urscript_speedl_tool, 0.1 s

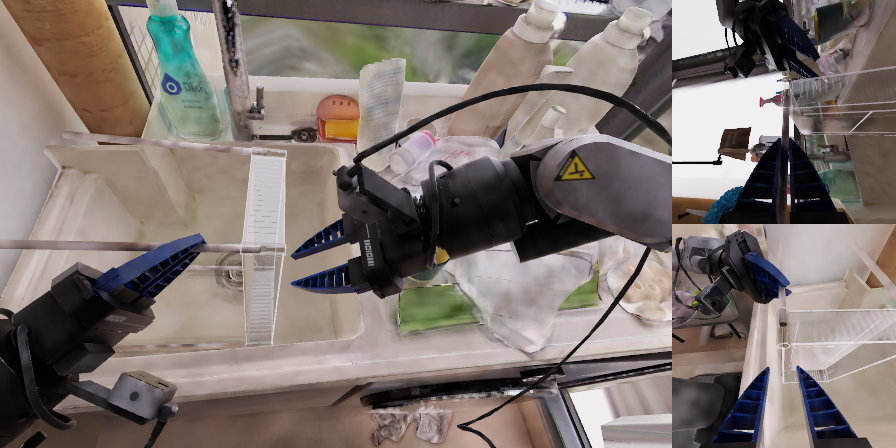R 4 364 170, -83 55 -11, -8 9 99, 34. L -118 317 170, 70 -11 71, -1 99 16, 9. Camera 507, 10 83 55, 99 -12 0

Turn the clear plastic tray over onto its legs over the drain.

speedl(in_tool([0.025, -0.010, 0.099, 0.04, 0.03, -0.11]), a=5) # right
rq_move(169) # right
speedl(in_tool([0.000, 0.000, 0.000, 0.00, 0.00, 0.00]), a=5) # left
rq_move(244) # left
